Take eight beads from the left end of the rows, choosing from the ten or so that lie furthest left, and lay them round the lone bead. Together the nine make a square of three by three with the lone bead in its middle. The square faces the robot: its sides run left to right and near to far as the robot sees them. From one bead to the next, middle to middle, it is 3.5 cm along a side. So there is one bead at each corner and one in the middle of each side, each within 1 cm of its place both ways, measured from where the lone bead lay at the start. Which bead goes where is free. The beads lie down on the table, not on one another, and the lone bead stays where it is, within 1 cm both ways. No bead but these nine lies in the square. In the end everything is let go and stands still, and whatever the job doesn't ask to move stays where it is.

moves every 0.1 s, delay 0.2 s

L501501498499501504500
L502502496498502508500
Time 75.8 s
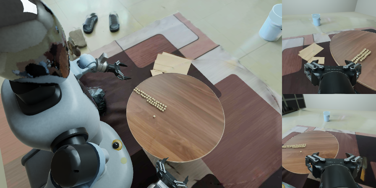C559 R541722294555557560573501432104e412685224 L481762449577559522528500404104e358707372

L507500495497503512500
L508501493496503515500
L510499492497504516500
L501509488497506522500e496398656
L496516485496506526500e529396642
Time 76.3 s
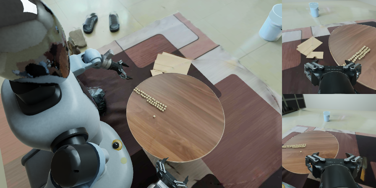C559 R541722294555557560573501432104e412685224 L485761447567572516526498403104e359698394

L490516491497506528500e552403618
L485514499499505528500e566412592
L487510505499503527500e575419571
L489507507499503527500e586419558
L488505513501502527500e597412549
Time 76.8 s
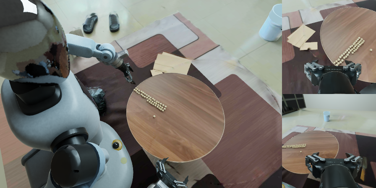C559 R541722294555557560573501432104e412685224 L490766437544590503516496401104e372666439

L485502521503501524500e581422536
L485499528504501524500e585421527
L488497531505501523500e588422517
L493495530505501520500e583431506
L498494527506502515500e573444496
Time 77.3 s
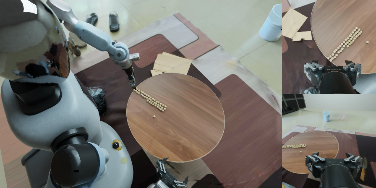C559 R541722294555557560573501432104e412685224 L488770431517598496512494401104e401646452

L503496518504502511500
L499501505501501506500
L501499507
L498500503e503496499
L500500502
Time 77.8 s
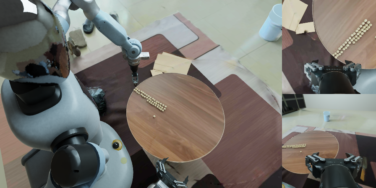C559 R541722294555557560573501432104e412685224 L488769436500600500511500401104e426629451

hold
hold
hold
L503505496500501500460
L506510492500502500460
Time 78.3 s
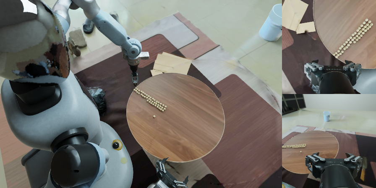C559 R541722294555557560573501432104e412685224 L488769437500600500511500401104e428628450

L507514488500502500460e527498491
L508514488500502500460e531496489
L506511493501503501460
L505510494500502501470
L503510493500502500485e522496490
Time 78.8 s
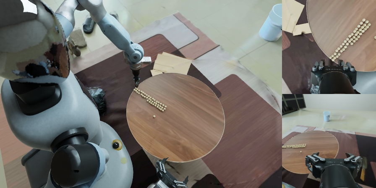C559 R541722294555557560573501432104e412685224 L492774432501600500507500400034e437628447

L504508493500502500495e524492488
L502505498
L502504499501502500500
L501505497e517495490
L500507496500502501500e521493488
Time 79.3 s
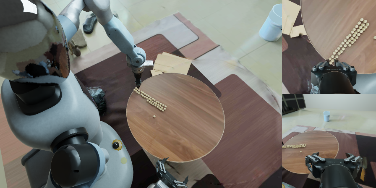C559 R541722294555557560573501432104e412685224 L494778429501600500504500400020e446627444

L502504499
L503504500
L502503499
L500502499e507497495
Le506496496
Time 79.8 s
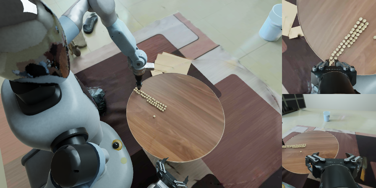C559 R541722294555557560573501432104e412685224 L495780427500600500502500400020e451626440

hold
hold
hold
L501501502
L502502502
L502504501
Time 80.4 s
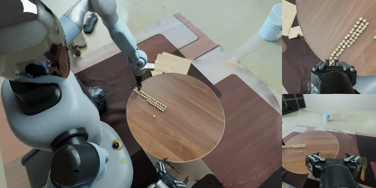C559 R541722294555557560573501432104e412685224 L495780427500600500502500400020e453626439

L500506500e512498492
L499508499e514498490
L499507502
L499507502
L498509499
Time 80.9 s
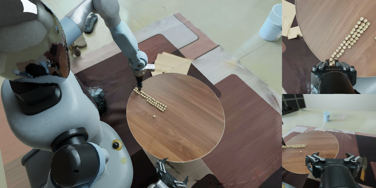C559 R541722294555557560573501432104e412685224 L496782428500600500502500400020e456626437

L498507499
L499505499e509500493
L500504500e510498492
L500503501
L500503502
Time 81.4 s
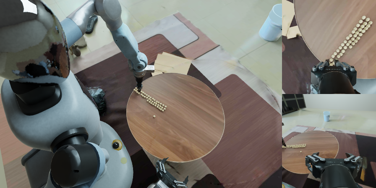C559 R541722294555557560573501432104e412685224 L496785427500600500502500400020e458628436

L500504500
L499505499
L499505499
L499504499
L500500500
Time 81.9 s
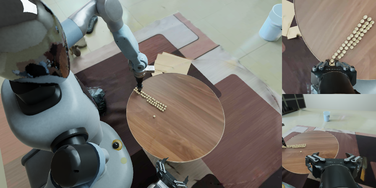C559 R541722294555557560573501432104e412685224 L496786428500600500502500400020e459628435

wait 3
L499499499
L498499499
L498499499
L498499499
L499499499500500500487
L499499500500500500487
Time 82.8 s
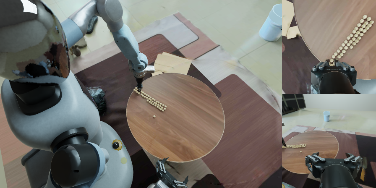C559 R541722294555557560573501432104e412685224 L496786428500600500502500400020e460628434

L499500500500500500492e504497496
Le504497496
hold
hold
hold
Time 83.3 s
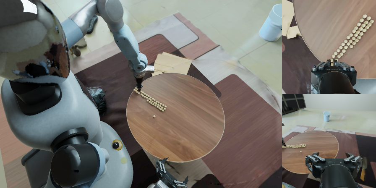C559 R541722294555557560573501432104e412685224 L495786428500600500502500400010e460626434

L501492500
L501484500
L505481492
L507483483
L512490472
L516496468
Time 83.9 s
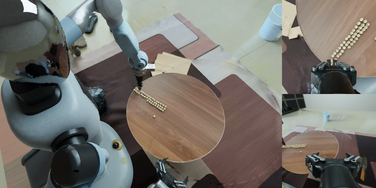C559 R541722294555557560573501432104e412685224 L497780425500600500503500400010e461623433

L516499466
L514501465
L514502466e507511495
L514502466e506513497
L515501466
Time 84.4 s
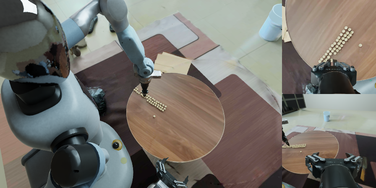C559 R541722294555557560573501432104e412685224 L505778410500600501502501400010e467623427

L515501467
L513501473
L510502477e501515500
L508502482e497517505
L507503482
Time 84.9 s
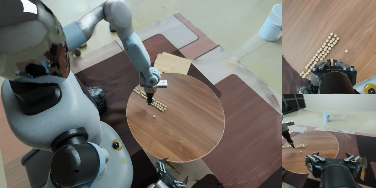C559 R541722294555557560573501432104e412685224 L513778396500600501502501400010e471627424

L506503486
L505504488
L503505491e498513503
L502505493e496514505
L500506494
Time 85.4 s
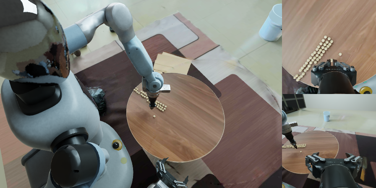C559 R541722294555557560573501432104e412685224 L516779390500600501502501400010e471632423

L501507495
L500508497
L500509498
L500506499e497509503
L500503499e497506503
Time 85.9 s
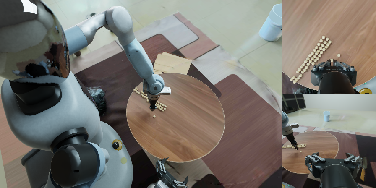C559 R541722294555557560573501432104e412685224 L516782388500600500502500400010e471637424

L499501498
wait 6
L500502499
L500504499
L500505499
L500505500
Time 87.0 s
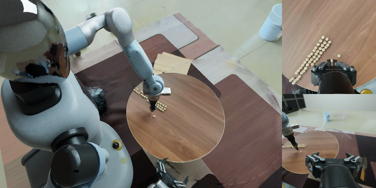C559 R541722294555557560573501432104e412685224 L516784388500600500502500400010e470639424

L500506500
L500506500
L500504501e497506503
L500502502e496505504
L500501501500500500510
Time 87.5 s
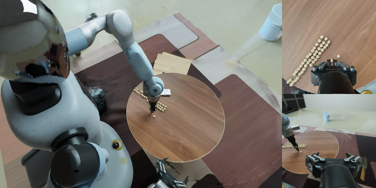C559 R541722294555557560573501432104e412685224 L516786387500600500502500400010e470641424

L500500501500500500510
L500500501500500499507
hold
hold
hold
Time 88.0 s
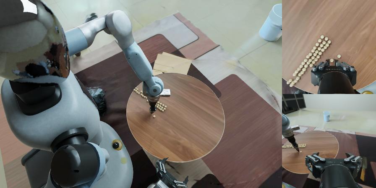C559 R541722294555557560573501432104e412685224 L516786388500600500502500400018e470642425

hold
L500493500
L500486500
L497481507
L492480513
L486487522
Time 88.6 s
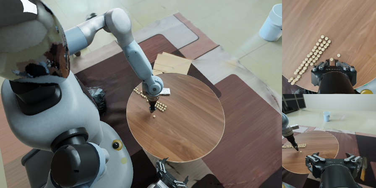C559 R541722294555557560573501432104e412685224 L515782388501600500502500400018e468639427

L482495526
L478499529
L479499528
L479499529
L479500529e488487509
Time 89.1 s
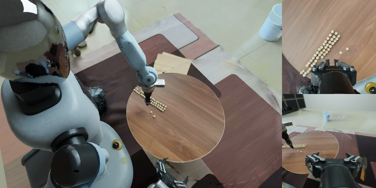C559 R541722294555557560573501432104e412685224 L507779401501600500502500400018e460633434

L479500529e490485506
L481499530
L481499529
L482500526
L485500522e494490503
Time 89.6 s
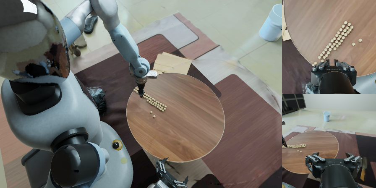C559 R541722294555557560573501432104e412685224 L497779415500600500501500400018e453628439

L487500519e499489500
L490500517
L491502514
L493502511
L495502510e505495496
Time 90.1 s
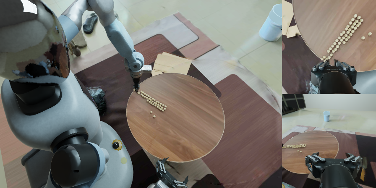C559 R541722294555557560573501432104e412685224 L491779423500600500501500400018e450625441

L496502509e508494494
L497501510
L497502508
L497502507
L496503508
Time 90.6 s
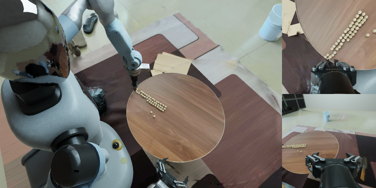C559 R541722294555557560573501432104e412685224 L489780427500600500502500400018e450623440

L495504507e506498496
L497503505e507497495
L499500504
L502499503
hold
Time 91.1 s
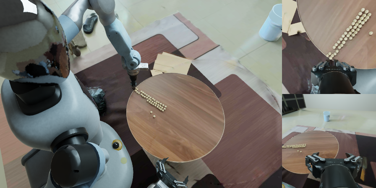C559 R541722294555557560573501432104e412685224 L487782429500600500502500400018e451623440

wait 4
L500502500
L500505500
L499508499
L498509498
L499509498
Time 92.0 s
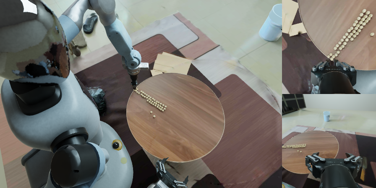C559 R541722294555557560573501432104e412685224 L487783430501600500502500400018e452624439

L499509498e508505495
L499506498e508503495
L497503500
L498502500500500501488
L499502499500500501488
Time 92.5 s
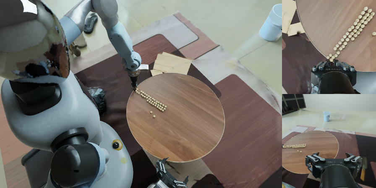C559 R541722294555557560573501432104e412685224 L487785430501600500502500400018e454626438

L498502499500500501493
L498501499
L498501499
L498501499
L498501499
L498501499
L498501499
L498501499
L498494499
L498487499
L506481495
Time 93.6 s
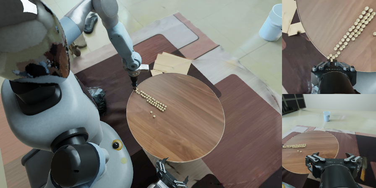C559 R541722294555557560573501432104e412685224 L487785429500600500502500400010e455625438

L512479491
L520486482
L525492478
L527496475
L526499476
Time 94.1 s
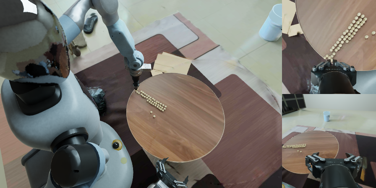C559 R541722294555557560573501432104e412685224 L493778423499600500502500400010e457621435

L525500476
L525499476
L526499476
L526499476
L526499476
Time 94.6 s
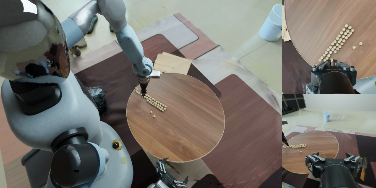C559 R541722294555557560573501432104e412685224 L505778410499600500502500400010e465624429

L526499476e508513493
L525499478e505514496
L523500478
L520500481
L517500484
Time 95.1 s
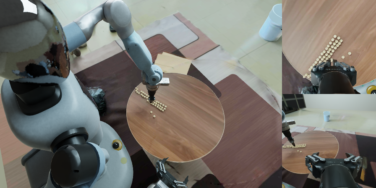C559 R541722294555557560573501432104e412685224 L516778399499600500502500400010e470629424

L513502489e501514499
L512504491e499516502
L508507493
L507506495
L505506498
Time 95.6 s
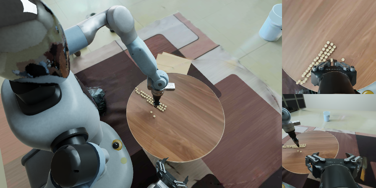C559 R541722294555557560573501432104e412685224 L522780393499600500502500400010e473634422

L504506499
L502506500e497510503
L501506500e496510504
L501506500
L502505500
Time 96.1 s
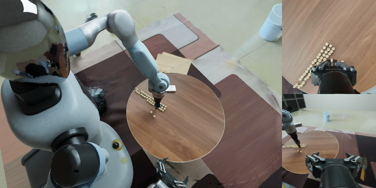C559 R541722294555557560573501432104e412685224 L523784392500600500502500400010e473638421

L502503500
L502501500
L503500500500500499510
L502500500500500499510
L502500500500500500507
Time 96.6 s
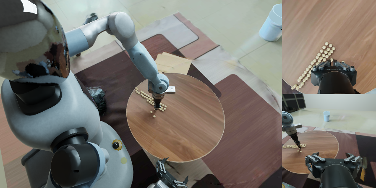C559 R541722294555557560573501432104e412685224 L523786392500600500502500400012e473640421

L502499501
hold
hold
hold
L500492500
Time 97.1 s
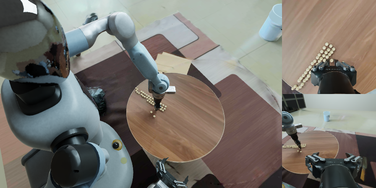C559 R541722294555557560573501432104e412685224 L523786392500600500502500400018e472639422

L500485500
L495481508
L489482515
L482490523500501500500
L478496526500503500500
L476500529501504500500
